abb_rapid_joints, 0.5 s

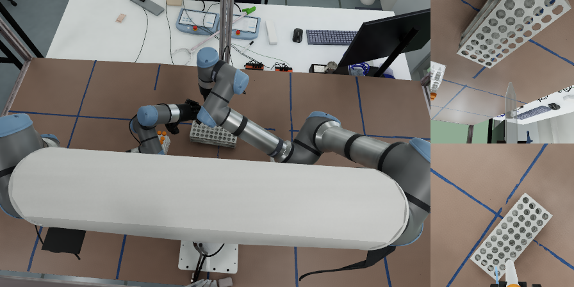R joints 41 -18 83 -119 117 114, 520 42 329, 0 0 -100, -83 -56 0, 36. L joints -37 -119 -103 -146 -97 -205, 513 55 293, 47 -69 -55, 83 56 0, 15. Camera -151 -27 1394, 42 3 -91, 7 -100 0
T_ROB_R: MoveAbsJ [41.2,-17.6,83.4,-119.0,117.2,113.5], vmax, fine, tool0;
T_ROB_R: g_MoveTo 36.4;
T_ROB_L: MoveAbsJ [-36.8,-118.7,-102.7,-146.4,-97.4,-204.6], vmax, fine, tool0;
T_ROB_L: g_MoveTo 14.9;

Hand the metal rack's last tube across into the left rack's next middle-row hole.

T_ROB_R: MoveAbsJ [41.3,-17.4,83.5,-119.1,117.2,113.5], vmax, fine, tool0;
T_ROB_R: g_MoveTo 36.1;
T_ROB_L: MoveAbsJ [-36.7,-117.3,-103.0,-147.6,-97.1,-204.7], vmax, fine, tool0;
T_ROB_L: g_MoveTo 0.0;
